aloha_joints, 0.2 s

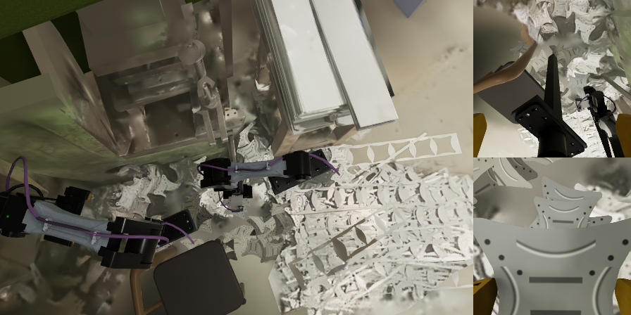R joints 68 202 88 22 -13 -89, 45 -44 241, -22 4 -97, 39 92 -5, 83. L joints 52 76 71 -85 0 0, 125 407 879, -1 0 -100, 78 -62 0, 93. Camera -72 17 1759, 19 -8 -98, -41 -91 0
[0.903, 1.322, 1.232, -1.491, -0.002, 0.000, 1.00, 1.178, 3.531, 1.536, 0.383, -0.222, -1.558, 0.90]

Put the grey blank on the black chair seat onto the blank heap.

[0.903, 1.322, 1.232, -1.491, -0.002, 0.000, 1.00, 1.159, 3.526, 1.556, 0.425, -0.231, -1.605, 0.70]
